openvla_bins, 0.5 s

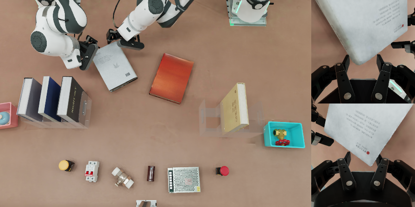R -298 -251 1116, 31 -10 94, -50 82 26, 60. L -204 -303 1130, -59 20 78, -80 -2 -60, 60. Camera 1045, 0 -31 -95

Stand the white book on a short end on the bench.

140 128 100 151 116 131 172 140 124 96 151 117 131 173
